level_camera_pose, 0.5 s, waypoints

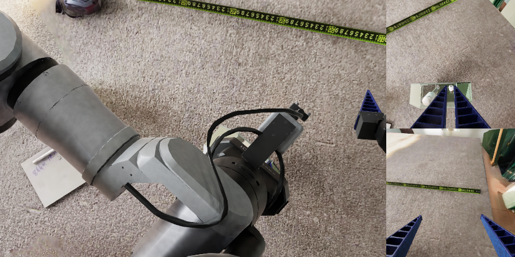R 306 653 229, 7 58 81, 100 -1 -8, 103. L 105 703 148, 41 80 45, 75 0 -67, 14. Camera 860, 0 96 27, 100 0 0
R576663307507558581600499492103 L526676287541580545575500433014

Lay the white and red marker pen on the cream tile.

L526677287540580545575500434000
